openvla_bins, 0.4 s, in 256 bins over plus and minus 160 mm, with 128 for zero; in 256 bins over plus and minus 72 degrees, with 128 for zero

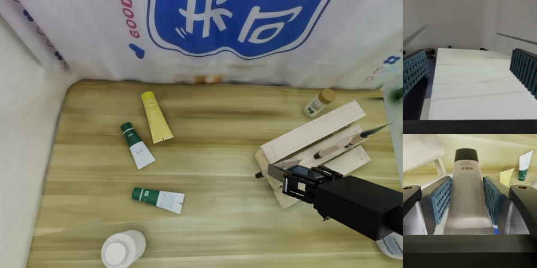R 169 75 503, -47 -20 86, -88 11 -46, 35. L -520 230 95, -10 6 99, -9 -99 5, 84. Camera 665, 5 -32 -94

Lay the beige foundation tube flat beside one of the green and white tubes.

43 145 139 91 86 167 96 128 128 128 128 128 128 255
